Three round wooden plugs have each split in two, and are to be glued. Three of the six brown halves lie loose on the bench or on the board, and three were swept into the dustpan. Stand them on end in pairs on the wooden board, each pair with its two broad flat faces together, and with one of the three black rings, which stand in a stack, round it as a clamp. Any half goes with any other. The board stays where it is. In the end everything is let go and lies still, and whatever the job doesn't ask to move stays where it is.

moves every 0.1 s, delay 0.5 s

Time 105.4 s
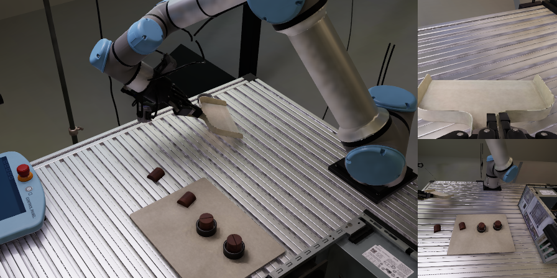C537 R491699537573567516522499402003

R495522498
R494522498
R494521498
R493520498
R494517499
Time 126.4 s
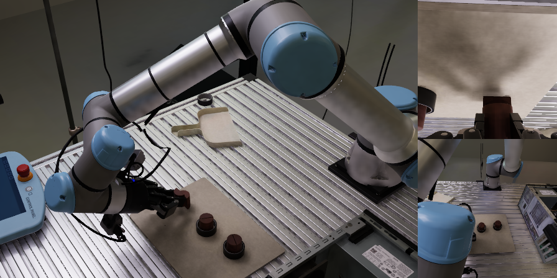C537 R482707462565555552438500579025

R501501502
R500500502500500501521
R500500502500500501521
R500500501500500501521
R500500501500500500521
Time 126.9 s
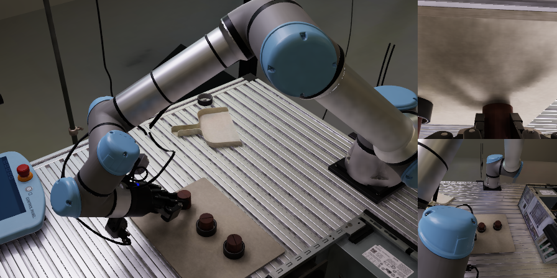C537 R483709463566555552438500578025

R500500501500500500521
R500500501500500500507
hold
hold
hold
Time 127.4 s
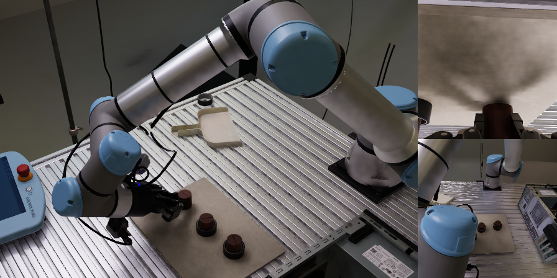C537 R483710463565555552438500578039

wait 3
R499496499
R498493498
R495484496
R493476494
R493470502499501502520
R495468509497503504520
R501473531495507508520
R506479550492510511520
R512488571490513515513
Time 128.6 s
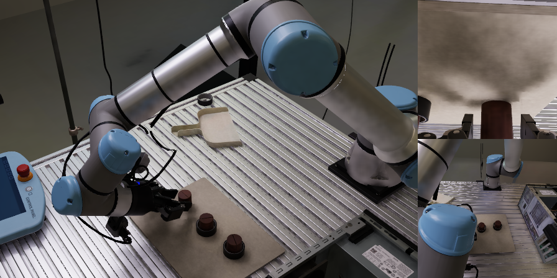C537 R483708463565555552438500578046

R517495585488515518500
R520499595488517520500
R522502601488518522500
R523503603489518523500
R523504605490518523500
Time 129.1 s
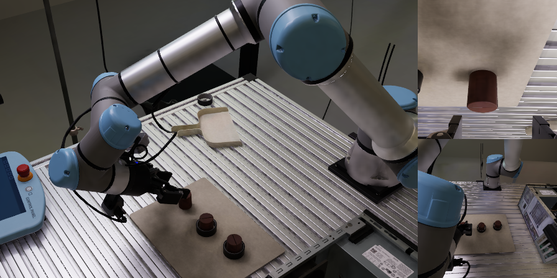C537 R482700471564562545442500582066

R523504605491518524500
R523504606492518524500
R523504606492518524500
R523503606493518525500
R522503606494518525500
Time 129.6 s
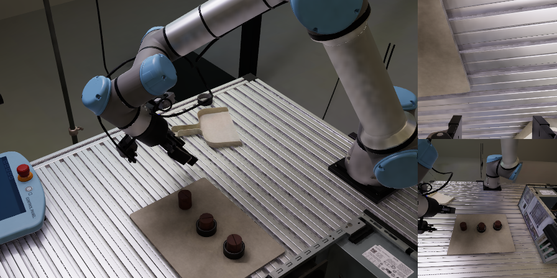C537 R488700504554581523460500592066

R522503606495518525500
R522503607497518525500
R522503607497518526500
R521502601498517524500
R520502594499516523500
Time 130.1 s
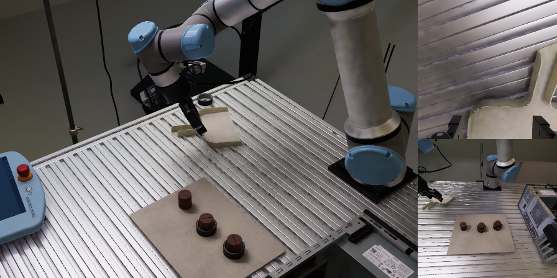C537 R495701536534594507478500598066

R516501576500513518500
R512501559500510514500
R508501539500507509500
R505502523500504505500
R503502512500502503500
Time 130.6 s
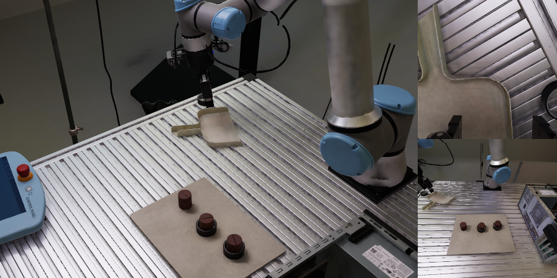C537 R500702564512599500495500600066

R501502505
R500502502
R500502500
hold
hold
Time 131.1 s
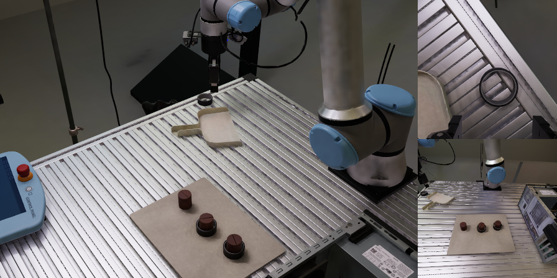C537 R503702579500600500503500600066

hold
hold
hold
hold
hold
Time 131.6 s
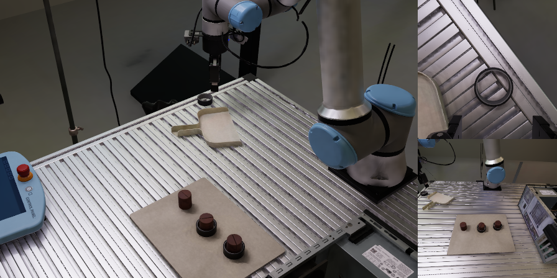C537 R503702579500600500504500600066

R496503500
R493506500
R486513500
R479519502
R477526502
R477531502
R483530502
R488529501
R493522501
